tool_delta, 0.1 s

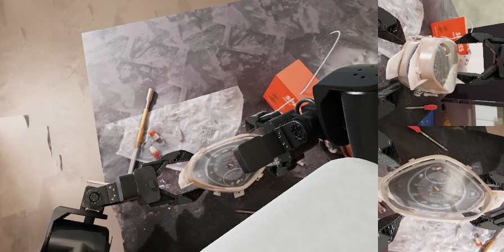R 157 674 145, -18 98 3, -46 -11 88, 79. L 30 731 100, 93 25 26, 25 7 -97, 66. Camera 783, 0 96 29, 100 0 0

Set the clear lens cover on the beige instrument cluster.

R496499511501499500459 L500500500500500500487
